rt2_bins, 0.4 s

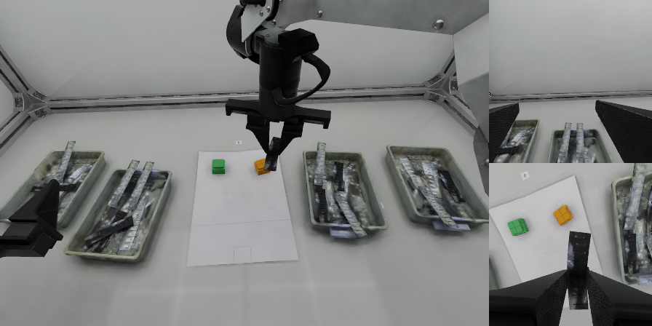R 355 -75 150, 0 0 -100, -28 -96 0, 21. L 240 284 206, 100 -5 0, -5 -100 1, 88. Camera 35 -21 456, 69 0 -73, -3 -100 -3

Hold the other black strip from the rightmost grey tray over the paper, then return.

0 126 142 131 127 129 140 225 128 128 128 128 128 128 0
